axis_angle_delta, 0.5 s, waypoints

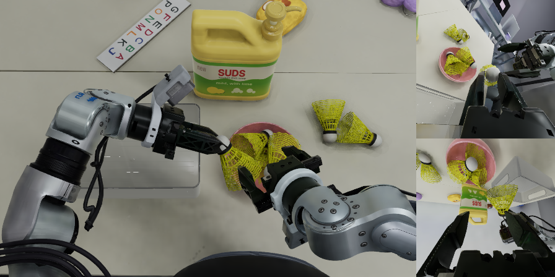R 280 -32 186, 64 34 -69, -46 89 1, 63. L 304 32 175, -7 -94 -32, -67 -19 72, 20. Camera 77 31 742, 38 3 -92, 8 -100 0

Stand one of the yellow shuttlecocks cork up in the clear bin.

right position: 4.9 -8.4 -0.3; rotation: 0.49 0.30 -0.82 44.7; gripper: 6.3
left position: 2.6 7.2 -1.3; rotation: 0.81 -0.46 0.36 18.7; gripper: 1.3
